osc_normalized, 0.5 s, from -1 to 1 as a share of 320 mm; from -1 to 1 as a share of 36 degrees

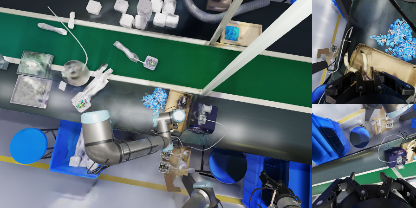R 374 -442 428, 48 1 -87, -1 100 1, 88. L 419 102 67, 0 0 -100, 81 58 1, 31. Camera 271 163 1338, 14 9 -99, 50 -87 0

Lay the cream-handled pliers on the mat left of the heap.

[0.000, 0.000, 0.000, 0.000, 0.000, 0.000, -1.00, -0.002, -0.003, -0.082, 0.001, 0.000, -0.006, 0.28]
